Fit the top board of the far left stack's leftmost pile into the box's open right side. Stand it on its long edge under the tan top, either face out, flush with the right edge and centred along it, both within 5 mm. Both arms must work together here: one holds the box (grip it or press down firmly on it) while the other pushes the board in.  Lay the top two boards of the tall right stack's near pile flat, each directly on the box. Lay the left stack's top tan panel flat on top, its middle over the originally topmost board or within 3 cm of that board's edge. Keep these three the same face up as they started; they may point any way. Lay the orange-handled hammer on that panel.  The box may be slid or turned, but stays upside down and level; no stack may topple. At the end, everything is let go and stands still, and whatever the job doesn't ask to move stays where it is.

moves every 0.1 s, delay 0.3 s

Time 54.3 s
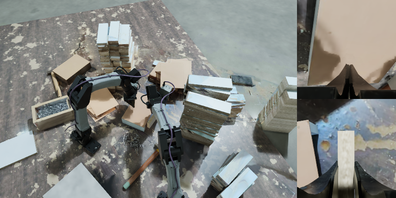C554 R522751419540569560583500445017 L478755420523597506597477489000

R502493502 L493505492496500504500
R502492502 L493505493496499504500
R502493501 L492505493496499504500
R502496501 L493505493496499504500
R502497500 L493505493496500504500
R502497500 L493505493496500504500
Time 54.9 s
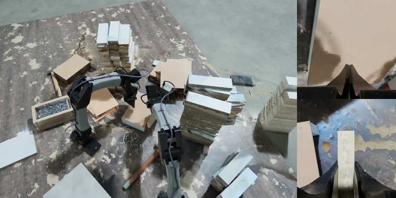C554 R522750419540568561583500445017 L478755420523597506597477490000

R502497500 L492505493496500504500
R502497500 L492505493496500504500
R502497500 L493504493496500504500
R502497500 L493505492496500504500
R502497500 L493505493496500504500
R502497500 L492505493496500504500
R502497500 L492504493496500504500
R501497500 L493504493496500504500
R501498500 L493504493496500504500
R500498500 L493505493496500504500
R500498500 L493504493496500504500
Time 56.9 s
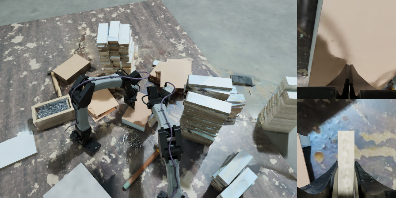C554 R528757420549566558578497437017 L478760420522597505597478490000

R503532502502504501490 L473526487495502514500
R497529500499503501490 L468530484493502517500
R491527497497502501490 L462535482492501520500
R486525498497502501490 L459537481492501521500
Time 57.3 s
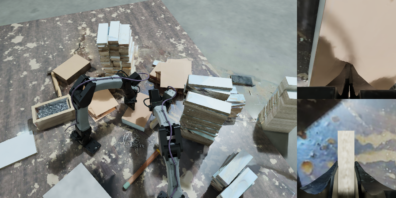C554 R530764421551565556575497434017 L478762420522597505597478490000

R485520500497502500490 L456541479491502523500
R480519501 L455541479491502523500
R478518501498501501490 L456541479491502523500
R481510498502502502490 L456540479491502523500
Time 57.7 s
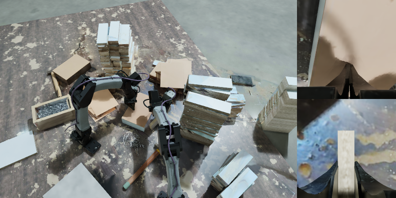C554 R529766422552565555574496433017 L478762420522597505597478490000

R485501495505502503490 L457540479491502523500
R489502490505502502490 L464536482492501520500
R490502487504502502490 L471531486493500516500
R489501486503502501490 L470532486493500516500
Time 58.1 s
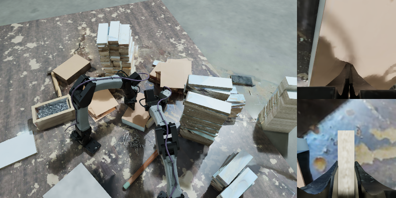C554 R524766423551565556575498434017 L478762420522597505597478490000

R488501487503501501490 L468534485493500517500
R490500489503501501490 L469534484493500517500
R492499491 L469534484493500517500
R492501492501500502514 L468534484493500517500
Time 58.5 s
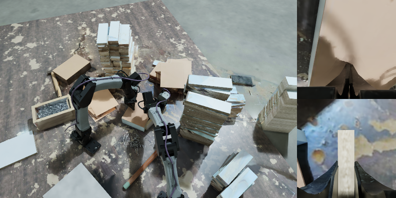C554 R522767420552564556575498434017 L478762420522597505597478490000

R491501492500500502511 L468534485493500517500
R491501492500500502509 L468534485493500517500
R492501493 L468534485493500517500
R495501493 L468534484493500517500
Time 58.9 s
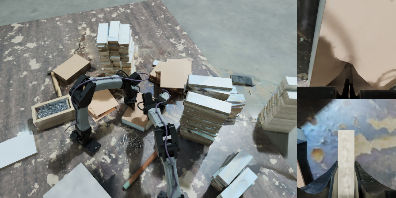C554 R522767419552563557574499433028 L478762420522597505597478490000

R496501493 L469534484493500517500
R497497488497500501500 L469534484493500517500
R498494484493500501500 L468534485493500517500
R499486484492498502500 L468534485493500517500
R500477488492497504500 L469534485493500517500
R498468495495495505500 L479526488494500511500
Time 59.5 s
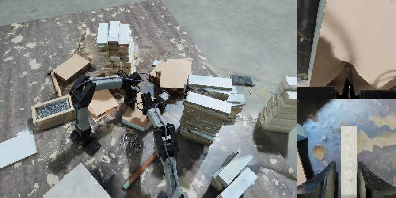C554 R522767418553564556574497433028 L478762420522597505597478490000

R496463499497494506500 L489517493496500506500
R499470503499488507492 L495509496497499502500
R504480507500483509492 L502501498499499499500
R512487506499479509485 L505496499500499497500
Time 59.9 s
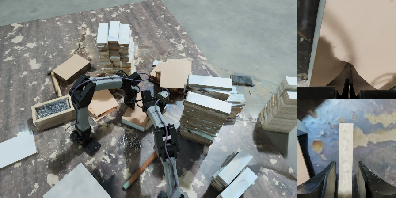C554 R520760418550567555576496436028 L478762420522597505597478490000

R515491506500477510490 L508490501500499495500
R514493505500479509490 L508489503501499495500
R510492505501480509500 L509487503502499494500
R503488508503485508493 L509488503502500494500
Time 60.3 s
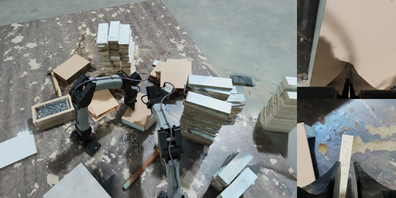C554 R526754420538570560584500446010 L478762420522597505597478490000

R500485508505489507500 L508488503502500495500
R495487506505493505500 L502494501501500498500
R493488506505494505500 L497499499500501501500
R492493504504497504500 L497499499
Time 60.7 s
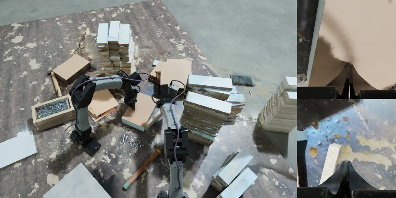C554 R532753421528573563590503456000 L478762420523597505597478491000

R492499502502498503500 L497499499
R493499502502499503500 L498499498
R494498502502499503500 L498499498
R495498502502499503500 L498499498
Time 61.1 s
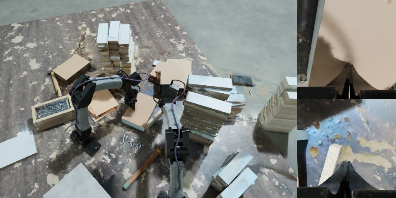C554 R532752421526573563591504458000 L478762420523597505597478491000

R496498502502499503500 L498499498
R496498502502499503500 L498499498
R496498502502499503500 L498499498
R495498502502499503500 L498499498
R495498502502499503500 L499499499
R495498502502499503500
R495498502502499503500
R495498502502499503500
R496498502502499503500
R497499502
R498499501
R498499500
R498499499
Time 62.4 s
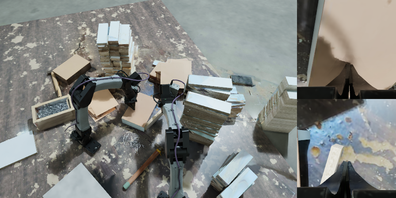C554 R531752422525573564591505459000 L478762420523597505597478490000

R498500499
hold
hold
hold
hold
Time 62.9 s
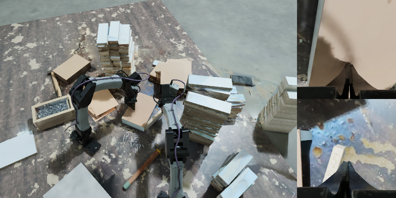C554 R531752422524572564591506459000 L478762420523597505597478490000

hold
R499498500
R500497500
hold
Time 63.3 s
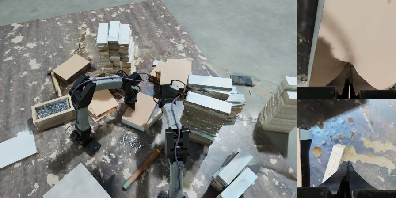C554 R531753422524573564591506459000 L478762420523597505597478490000

hold
hold
hold
hold
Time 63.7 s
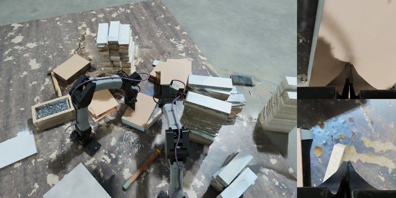C554 R531752422524572565591507459000 L478762420523597505597478490000

R500500503503499502500 L497508501501500502500
R500500506507497505500 L494518502501499504500
R501507507509496507500 L483522495497500509500
R505513508510496508500 L472527487494501514500
R506530507505499506500 L467531484493501517500
R504545505501500504500 L463535482492502520500
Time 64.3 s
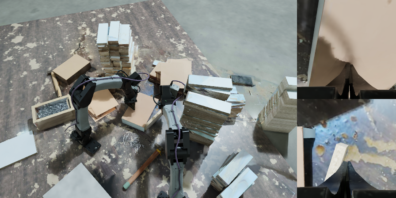C554 R530754421520571567591511461000 L478762420523597506597478490000

R494545505 L460538480491502522500
R488550504498498501500 L457541479490502523500
R487545508497496500500 L456542479490502524500
R487539512498494498500 L455543478490502524500
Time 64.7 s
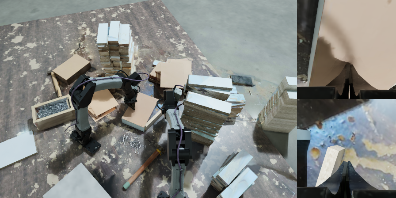C554 R532760421517569571591517461000 L478762420523597506597478490000

R481536507495491499500 L456542478490502524500
R477534503492489499500 L456542479490502524500
R474530506492487500500 L464536483491501520500
R473526510493487500500 L470533486492500517500
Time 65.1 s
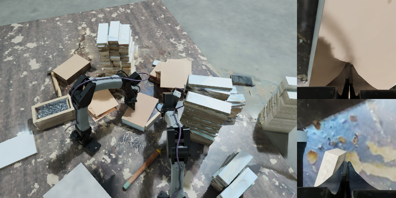C554 R530767423515569571591518463000 L478762420523597506597478490000

R473525509494487500500 L470534485492500517500
R473527507493487499500 L470534484492500517500
R473529506493490500500 L470534484492500517500
R473529506493493501500 L470534484492500517500
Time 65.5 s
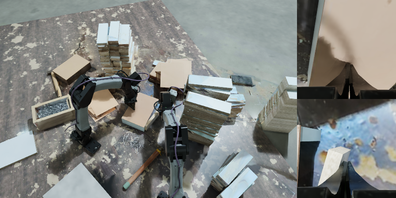C554 R524767427507569572594520471000 L478762420523597506597478490000

R479529504493497498500 L469534485492500517500
R486529503492501496500 L469534485492500517500
R487529502492502496500 L470534484492500517500
R488529502493502496500 L470534484492500517500
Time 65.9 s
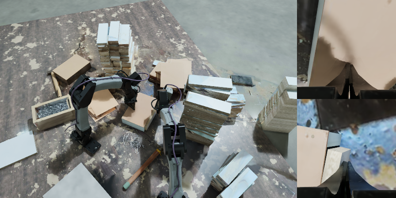C554 R518767430502568573595522477000 L478762420523597506597478490000

R491530500493501496500 L470534484492500517500
R488529500494500497500 L469534485492500517500
R488518503498497499500 L469534485492500517500
R489507505501494501500 L470534484492500517500
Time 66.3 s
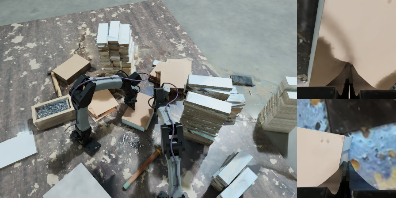C554 R516767432504569573595519476000 L478762420523597506597478490000

R492507503502493501500 L470534484492500517500
R497507501502493501500 L470534484492500517500
R508506495503494501500 L470534485492500517500
R518501490503495500500 L469534485492500517500
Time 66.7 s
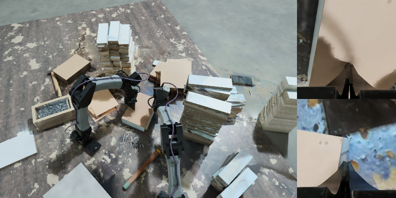C554 R516767432505569573595519476000 L478762420523597506597478490000

R513494480504500499500 L470534485492500517500
R510487476506504498500 L470534484492500517500
R495488466506504498500 L470534484492500517500
R485491461505504498500 L470534484492500517500
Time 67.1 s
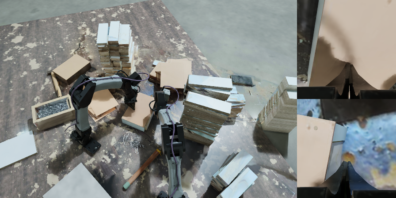C554 R518772427501570572595521478000 L478762420523597506597478490000

R477495456504503498500 L470534485492500517500
R474498454503502499500 L469534485492500517500
R478499461502502499500 L470534485492500517500
R481499468501503499500 L470534484492500517500
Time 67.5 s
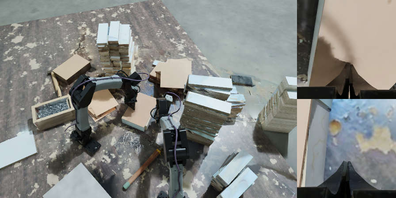C554 R516769412503569573595520477000 L478762420523597506597478490000

R484507485498503497500 L470534484492500517500
R485516495494503496500 L470534484492500517500
R486517503494503496500 L470534485492500517500
R486518507494503496500 L469534485492500517500
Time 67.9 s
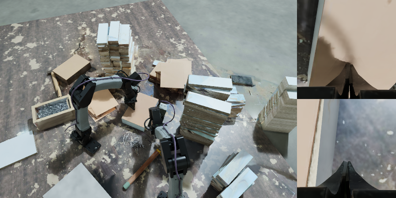C554 R507769399502569573595521478000 L478762420523597506597478490000

R487521505494502495500 L469534485492500517500
R488523502493502495500 L470534484492500517500
R491522501494502495500 L470534484492500517500
R491521501495501496500 L470534484492500517500
